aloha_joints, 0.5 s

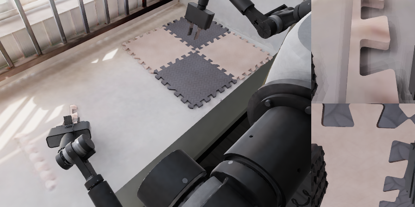R joints -47 77 94 -62 22 108 88, 651 -373 82, 0 25 -97, -100 5 1, 39. L joints -91 -89 95 -104 -26 50 29, 632 363 28, 77 -40 -50, -47 -88 -1, 46. Camera -9 509 832, 47 -44 -77, -68 -73 0
[-1.583, -1.556, 1.660, -1.821, -0.460, 0.868, 0.511, 0.58, -0.821, 1.340, 1.632, -1.087, 0.392, 1.881, 1.529, 0.49]

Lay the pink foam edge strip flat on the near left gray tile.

[-1.584, -1.550, 1.658, -1.808, -0.484, 0.857, 0.520, 0.58, -0.833, 1.341, 1.635, -1.098, 0.392, 1.875, 1.539, 0.49]
